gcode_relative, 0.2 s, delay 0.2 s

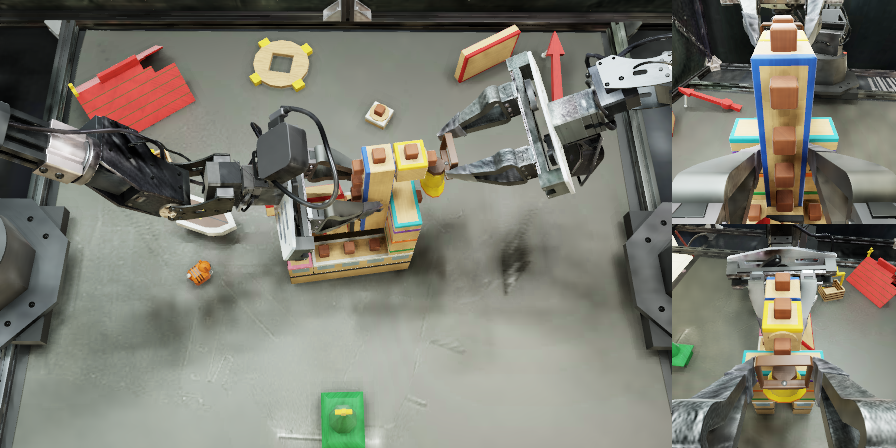R 69 -109 228, -13 86 -50, 99 15 0, 39. L 56 -24 162, 14 -96 -25, -99 -14 -1, 31. Camera -267 12 839, 38 0 -92, 1 -100 0

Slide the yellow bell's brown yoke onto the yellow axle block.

T1 G91 G1 X-1.0 Y3.6 Z1.1 A0.0 B0.0 C0.0 S0.0
T2 G91 G1 X0.0 Y0.0 Z0.0 A0.0 B0.0 C0.0 S0.0
